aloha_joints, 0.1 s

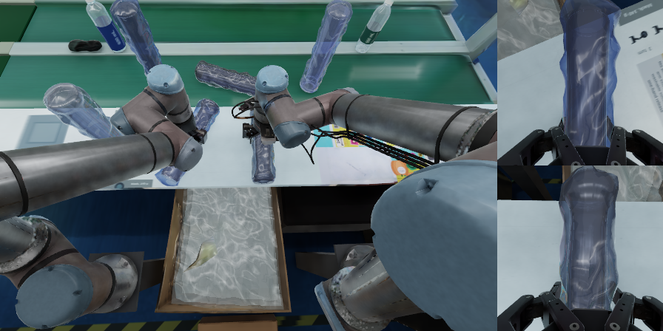R joints 109 -71 115 -134 -90 20, 449 -88 36, 0 0 -100, 0 100 0, 80. L joints 50 -74 120 -136 -90 -16, 459 171 30, 0 0 -100, 40 92 0, 63. Camera 76 -8 743, 36 -4 -93, -3 -100 3
[0.864, -1.286, 2.097, -2.371, -1.569, -0.282, 0.72, 1.901, -1.232, 2.002, -2.333, -1.566, 0.348, 0.92]

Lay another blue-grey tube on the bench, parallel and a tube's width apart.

[0.864, -1.293, 2.094, -2.362, -1.569, -0.282, 0.25, 1.901, -1.239, 1.998, -2.323, -1.566, 0.348, 1.00]
